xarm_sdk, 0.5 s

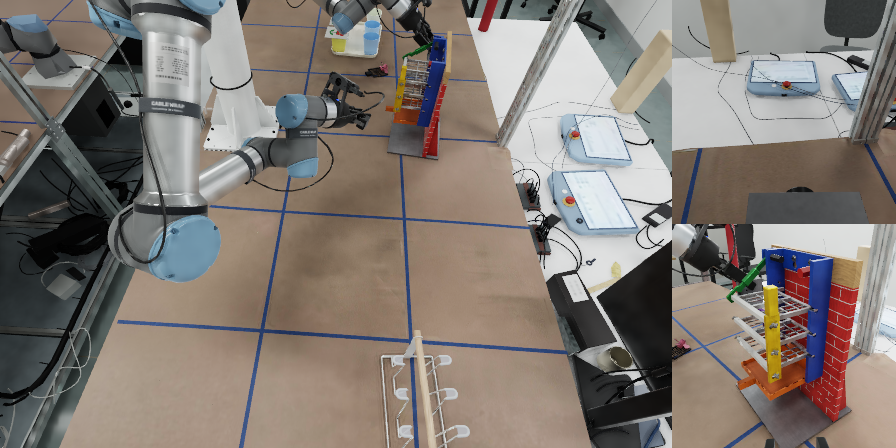R 440 -236 276, 58 65 -50, 74 -67 0, 32. L 700 218 245, 75 -10 -65, -12 -99 1, 77. Camera 403 -1124 972, -2 58 -82, 100 6 1
right.set_servo_cartesian([440.3, -235.6, 276.0, -179.7, -60.1, 47.8])
right.set_gripper_position(306)
left.set_servo_cartesian([700.2, 218.3, 244.6, 179.1, -49.5, -6.3])
left.set_gripper_position(749)

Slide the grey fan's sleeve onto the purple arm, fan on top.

right.set_servo_cartesian([440.1, -235.5, 276.2, -179.6, -60.1, 47.7])
right.set_gripper_position(310)
left.set_servo_cartesian([699.0, 212.8, 244.6, 179.1, -49.5, -6.3])
left.set_gripper_position(354)
